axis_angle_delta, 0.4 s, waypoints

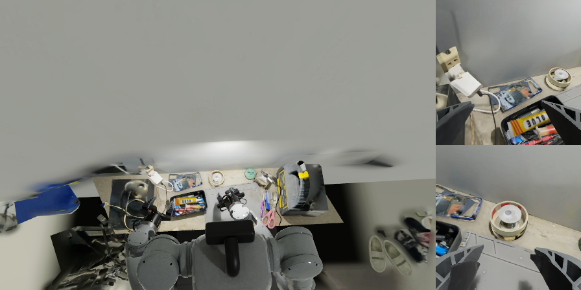R 307 -20 115, 68 27 -68, 37 -93 0, 59. L 258 286 225, 78 -25 -57, -29 -96 3, 79. Camera 12 28 1473, 39 -2 -92, -6 -100 -1

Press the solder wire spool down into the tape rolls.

right position: -0.2 0.0 0.0; rotation: 0.56 0.68 0.47 0.1; gripper: 6.0
